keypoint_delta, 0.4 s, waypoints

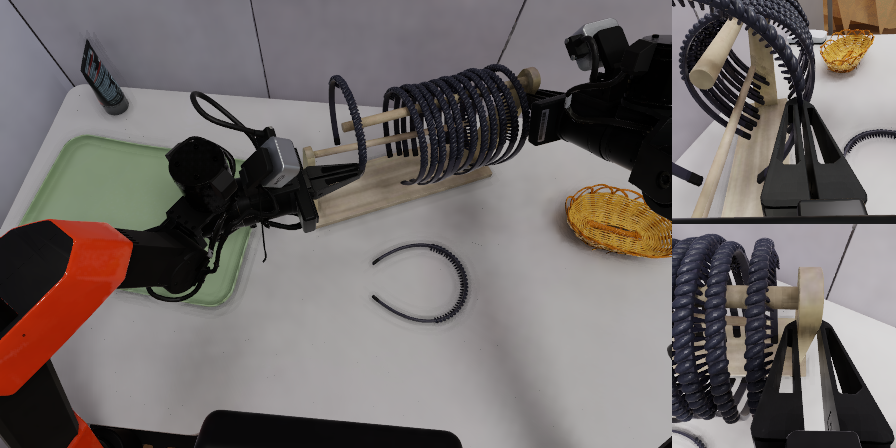R 261 442 408, -27 51 82, 95 0 32, 11. L 24 462 304, 95 1 31, 31 16 -94, 2. Camera 657, 0 89 45, 100 0 0

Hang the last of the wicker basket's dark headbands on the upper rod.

R500500500511500504489500496 L560520503498497505500503497
